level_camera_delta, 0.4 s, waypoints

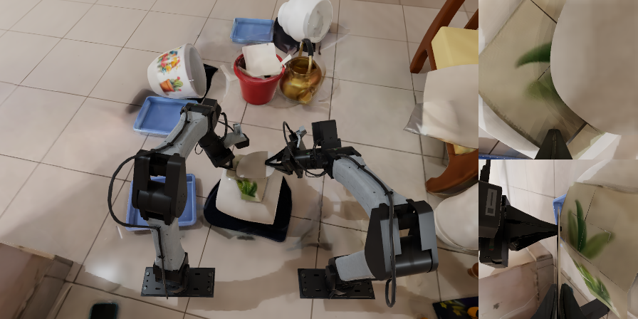R 81 701 420, -85 49 22, 48 87 -10, 4. L -45 763 446, 40 91 -10, 43 -29 -86, 0. Camera 1008, -1 85 52, 100 2 0

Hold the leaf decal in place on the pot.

R497521502495502498496 L504510500500502500500
